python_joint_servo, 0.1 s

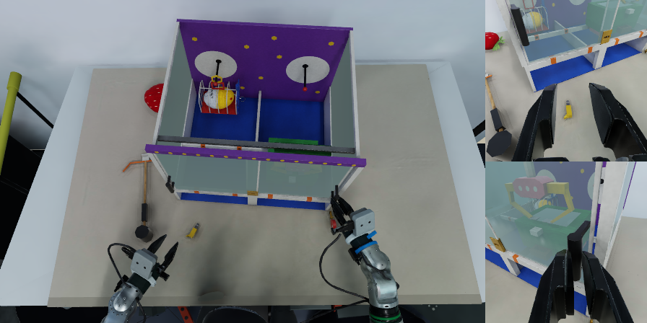R joints -5 -59 -22 -22 67 33 17, 321 -240 189, 92 37 -15, 37 -93 -3, 13. L joints 35 50 57 -53 -68 39 -16, 232 181 170, 83 -49 -27, -51 -86 -2, 31. Camera 75 -10 1044, 39 1 -92, -2 -100 -1
right.servo_j([-0.086, -1.035, -0.390, -0.392, 1.165, 0.576, 0.290])
right.gripper.move(0.013)
left.servo_j([0.611, 0.880, 0.988, -0.927, -1.194, 0.677, -0.273])
left.gripper.move(0.031)

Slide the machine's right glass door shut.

right.servo_j([-0.076, -1.035, -0.400, -0.395, 1.159, 0.577, 0.262])
right.gripper.move(0.034)
left.gripper.move(0.032)
